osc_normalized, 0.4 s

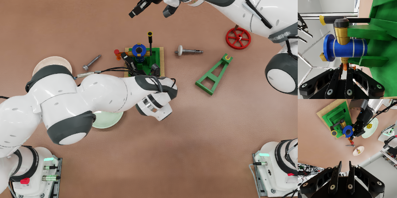R 575 77 284, -5 68 -73, -85 35 39, 31. L 476 136 104, 85 53 2, 3 0 -100, 17. Camera -66 13 1039, 33 1 -94, -2 -100 -2

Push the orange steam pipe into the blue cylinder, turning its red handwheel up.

[0.000, 0.000, 0.000, 0.000, 0.000, 0.000, 0.31, 0.001, 0.000, -0.002, -0.004, 0.007, 0.003, 0.30]
